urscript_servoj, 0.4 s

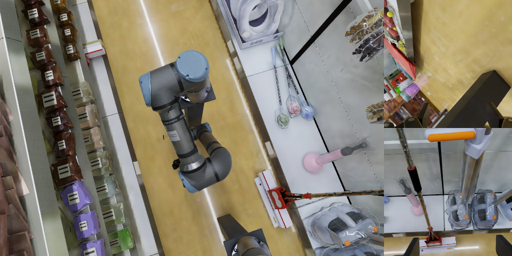R joints -73 -54 -112 -78 81 16, 373 -426 1067, 46 -2 -89, -2 -100 1, 88. L joints -173 -212 -93 98 80 135, -131 -74 249, -7 -89 -45, 68 28 -68, 70. Camera -118 2 1645, 6 18 -98, 95 -30 0
servoj([-1.2715, -0.9381, -1.9611, -1.3568, 1.4221, 0.2752]) # right
rq_move(0) # right
servoj([-3.0267, -3.6963, -1.6278, 1.7115, 1.3954, 2.3611]) # left
rq_move(51) # left

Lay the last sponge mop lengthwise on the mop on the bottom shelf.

servoj([-2.8812, -3.6832, -1.6508, 1.7155, 1.3999, 2.4272]) # left
rq_move(52) # left
